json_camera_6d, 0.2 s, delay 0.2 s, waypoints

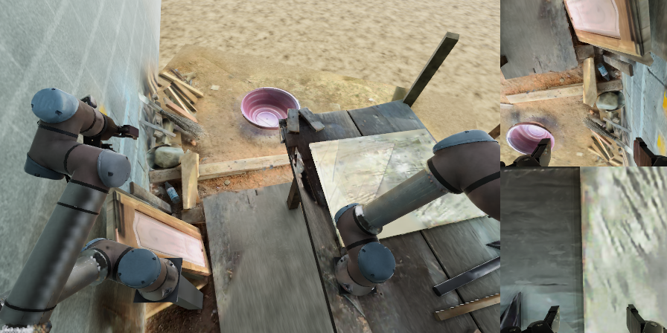R 989 174 1055, -1 56 83, -18 -82 55, 73. L -430 -100 839, -2 10 99, -100 1 -2, 87. Camera 1079, 0 -56 -83
{"right": {"position": [0.989, 0.174, 1.055], "rotation": [-0.984, 0.146, -0.105, -0.180, -0.816, 0.549], "gripper": 0.073}, "left": {"position": [-0.430, -0.100, 0.839], "rotation": [0.009, 0.995, -0.097, -1.000, 0.007, -0.025], "gripper": 0.087}}

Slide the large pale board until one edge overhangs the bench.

{"right": {"position": [1.038, 0.036, 1.157], "rotation": [-0.987, 0.131, -0.097, -0.163, -0.819, 0.550], "gripper": 0.084}, "left": {"position": [-0.430, -0.100, 0.839], "rotation": [0.009, 0.995, -0.097, -1.000, 0.007, -0.025], "gripper": 0.087}}
